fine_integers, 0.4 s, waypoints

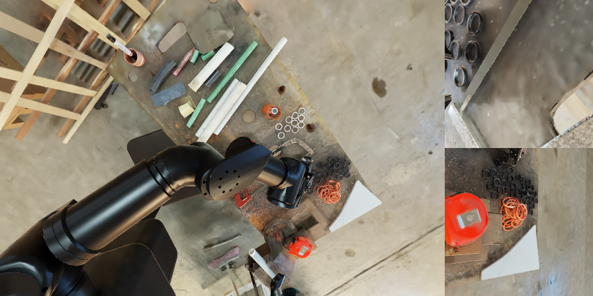R 373 -319 234, 72 28 -64, 36 -93 -1, 106. L 582 -9 45, 54 -24 -81, 42 91 1, 34. Camera 357 362 768, -9 -25 -96, 94 -35 0
37284,-31934,23446,-26572,-4946,-12492,10615,58196,-930,4531,5503,24637,-1577,3423

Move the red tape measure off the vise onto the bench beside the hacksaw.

42020,-30818,19613,-26385,-9771,-8330,8690,51179,3794,11285,5482,24564,-1758,9197
